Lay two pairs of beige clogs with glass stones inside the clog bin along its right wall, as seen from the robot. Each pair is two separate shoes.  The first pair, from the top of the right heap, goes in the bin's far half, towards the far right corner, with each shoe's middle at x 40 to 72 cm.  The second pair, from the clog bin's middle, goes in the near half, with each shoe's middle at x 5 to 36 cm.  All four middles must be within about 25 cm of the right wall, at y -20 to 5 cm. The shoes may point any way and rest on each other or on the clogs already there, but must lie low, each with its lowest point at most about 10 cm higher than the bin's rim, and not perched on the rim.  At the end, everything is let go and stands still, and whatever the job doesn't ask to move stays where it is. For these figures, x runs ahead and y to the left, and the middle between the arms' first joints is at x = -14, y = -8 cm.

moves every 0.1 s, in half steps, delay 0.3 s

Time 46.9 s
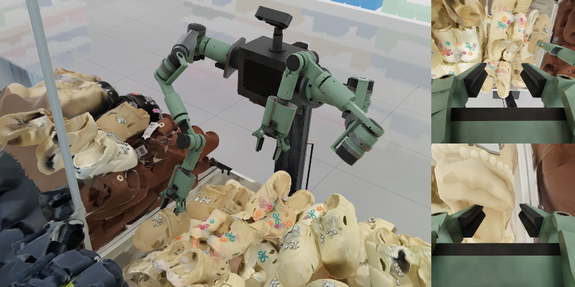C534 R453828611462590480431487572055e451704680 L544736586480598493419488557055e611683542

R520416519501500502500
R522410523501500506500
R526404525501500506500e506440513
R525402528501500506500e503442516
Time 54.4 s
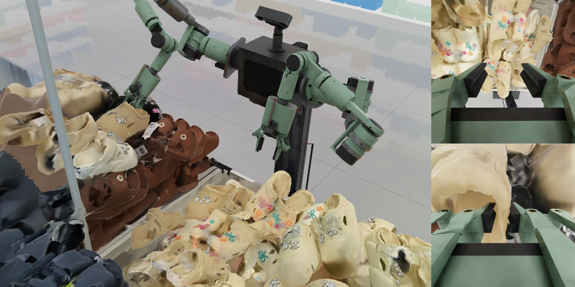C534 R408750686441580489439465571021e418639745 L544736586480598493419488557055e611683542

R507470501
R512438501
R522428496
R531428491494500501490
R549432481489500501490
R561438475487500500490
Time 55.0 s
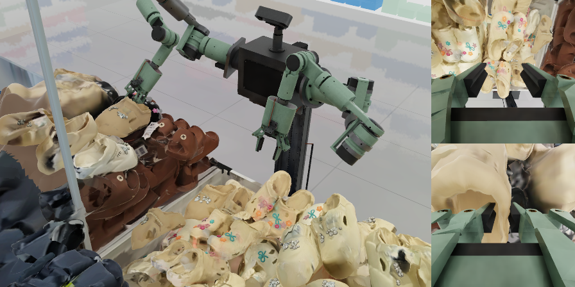C534 R410742685442580489439465571021e420636748 L544736586480598493419488557055e611683542

R570442471487500500490
R574444469485500501490
R576444468485500501490
R576444468485500501490
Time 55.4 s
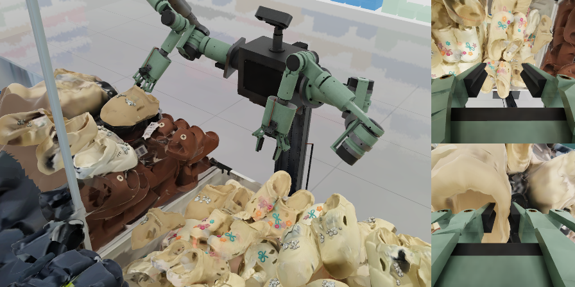C534 R422728681442580483439471573021e427630751 L544736586480598493419488557055e611683542

R576446468485500501490
R576446468485500501490
R576446470484500499490e565474502
R576444470484500499490e565478502
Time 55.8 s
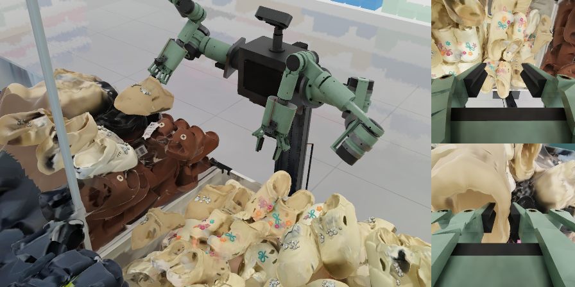C534 R438716674442577474439480576021e439625749 L544736586480598493419488557055e611683542

R576444468483500502490
R576446468483500502490
R543470484492500502490
R510494497
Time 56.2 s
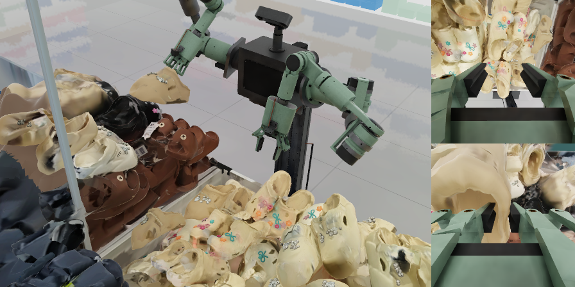C534 R455704667442573464439490578021e452620749 L544736586480598493419488557055e611683542

hold
hold
hold
R497502493e497502493
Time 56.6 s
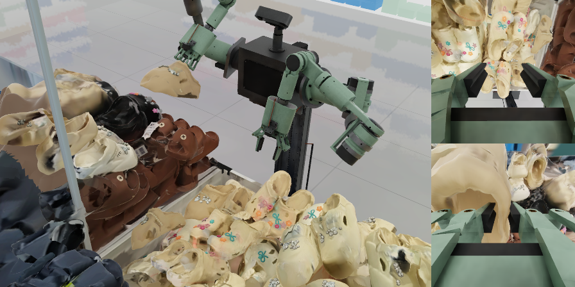C534 R463699664442571460438494578021e459618748 L544736586480598493419488557055e611683542

R491514469499502498490e496510469
R484534439499504498490e495520438
R475556412498506501490e495536407
R472578391498508501490e494552383
R468604378498508501490e492572368
R467632372498506501490e492594359
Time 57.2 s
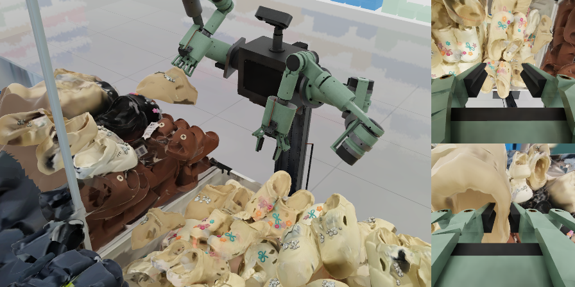C534 R460703654441570461440495580021e458622738 L544736586480598493419488557055e611683542

R470656374499504503490e495616360
R477680384e496638364
R488698397501502502490e503656377
R499708416499500503490e511668395
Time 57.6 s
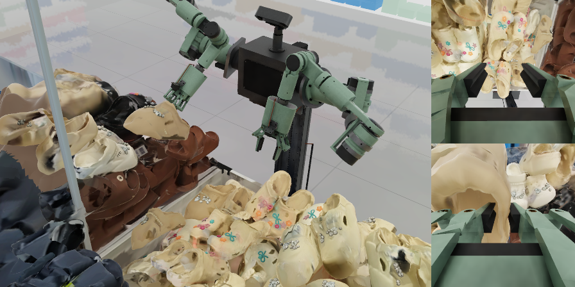C534 R453727627438569462445496583021e457639711 L544736586480598493419488557055e611683542

R513712436498496501490e517672416
R527708456500494500490e524670435
R540694472500494500490e532664456
R548674488497494499490e535648472
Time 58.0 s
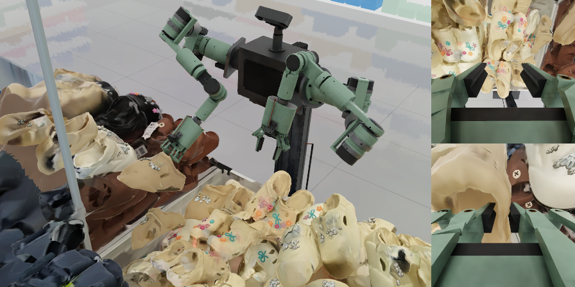C534 R450769606436567462446497584021e458672686 L544736586480598493419488557055e611683542

R548650499499494498490e535626485
R547620506499494498490e533602495
R539586508e525572501
R525550506e516542501
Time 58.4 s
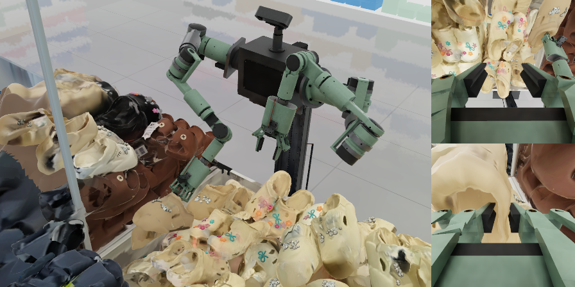C534 R458809600439567458442498582021e464705677 L544736586480598493419488557055e611683542

R510518502e503512501
Re500494500
Re499490498
Re499490498
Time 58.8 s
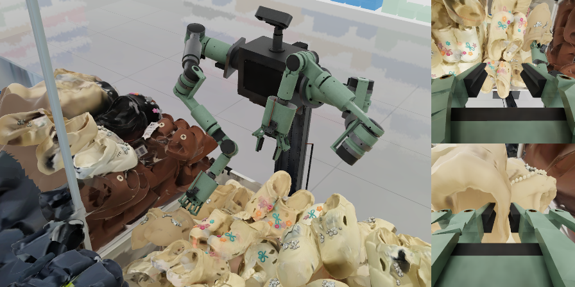C534 R465825601440567457441499580021e469720677 L544736586480598493419488557055e611683542

Re499490498
R500502500
R498504501
R500504500e482518504
R500504500e478522506
R498506501
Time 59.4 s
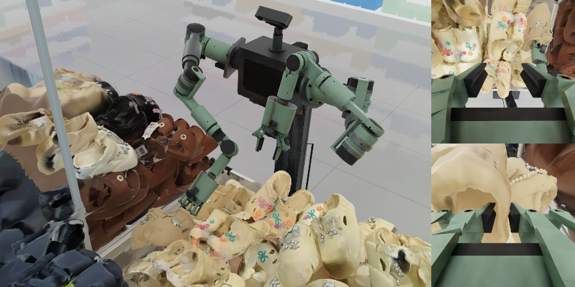C534 R465825601440567456441499580021e469721677 L544736586480598493419488557055e611683542

R500506500
hold
R500504500e481520507
R500504500e479526508
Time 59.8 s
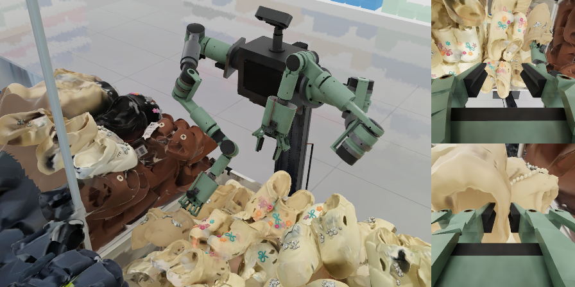C534 R465826601440567456441499580021e467724678 L544736586480598493419488557055e611683542

R498506501
R500506500
R500506500
R500506500e486520507
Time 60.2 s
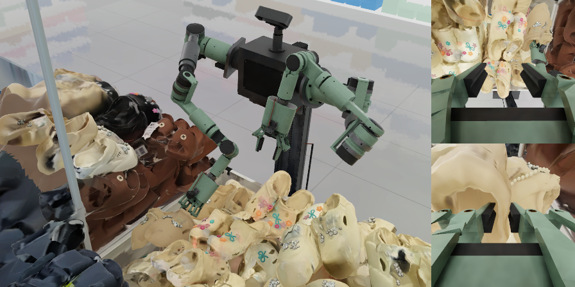C534 R465826601440567456440499580021e465728678 L544736586480598493419488557055e611683542

Re484522508
R499504503
R499504503
R500506500
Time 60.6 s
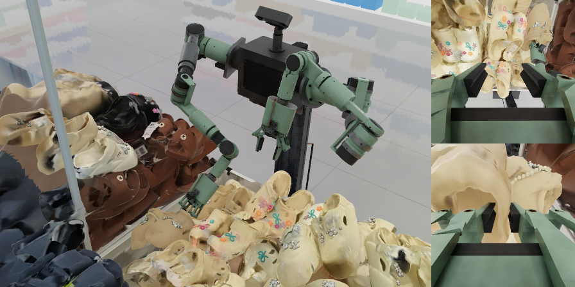C534 R465827600440567456440499580021e465730679 L544736586480598493419488557055e611683542

R500506500e488520508
R500500500
R500500500
hold
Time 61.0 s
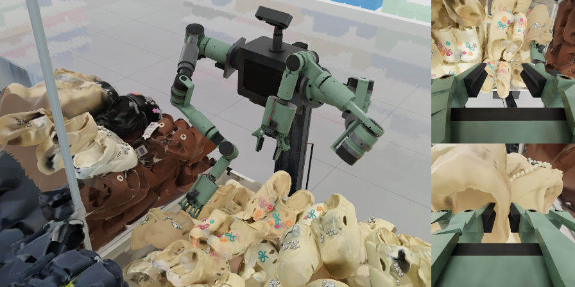C534 R465827600440567456440499580021e464732680 L544736586480598493419488557055e611683542

hold
hold
R500500500500500500536
R500500500500500500536
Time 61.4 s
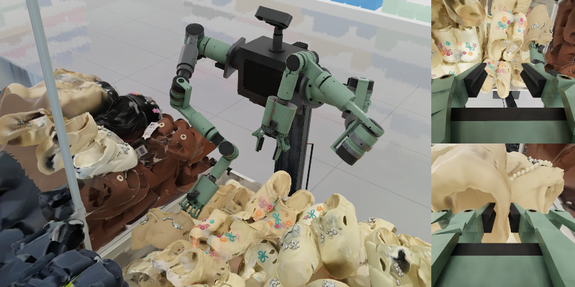C534 R466828601440567456440499580021e464734680 L544736586480598493419488557055e611683542

R500500500500500500533
R500500500500500500514
hold
hold
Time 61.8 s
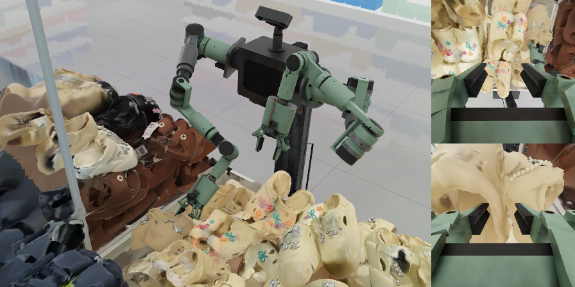C534 R466828601440567456440499580048e464734680 L544736586480598493419488557055e611683542

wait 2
R517476516
R531450532
R530432534502498499500
R525424534
